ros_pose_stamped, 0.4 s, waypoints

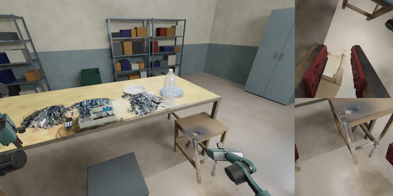R 661 -410 -67, 81 -1 -58, -3 -100 -2, 86. L 561 626 112, 8 -8 -99, -73 -69 0, 22. Base. Head 0 26. Camera 103 3 582, 89 0 -45, -1 -100 -1
right_pose: {position: {x: 0.6614, y: -0.4097, z: -0.0669}, orientation: {x: -0.890, y: 0.019, z: -0.456, w: 0.002}}
right_gripper: {position: 0.0860}
left_pose: {position: {x: 0.5610, y: 0.6259, z: 0.1115}, orientation: {x: 0.917, y: -0.394, z: 0.050, w: 0.020}}
left_gripper: {position: 0.0221}
base: {forward: 0.0000, left: 0.0000, turn_left: 0.000}
head: {pan: 0.000, tilt: 0.459}

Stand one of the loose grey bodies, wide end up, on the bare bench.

right_pose: {position: {x: 0.6613, y: -0.4099, z: -0.0670}, orientation: {x: -0.890, y: 0.019, z: -0.456, w: 0.002}}
left_pose: {position: {x: 0.5610, y: 0.6261, z: 0.1116}, orientation: {x: 0.917, y: -0.395, z: 0.050, w: 0.019}}
base: {forward: 0.0190, left: 0.0049, turn_left: -0.029}
